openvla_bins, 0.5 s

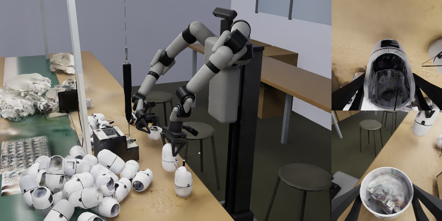R -57 98 1966, 57 63 -53, -75 13 -65, 69. L 21 170 1670, -18 96 23, 48 29 -83, 67. Camera 857, 0 -94 -34

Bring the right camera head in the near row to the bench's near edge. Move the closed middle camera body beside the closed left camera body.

139 142 117 124 148 114 167 132 137 118 128 145 133 160
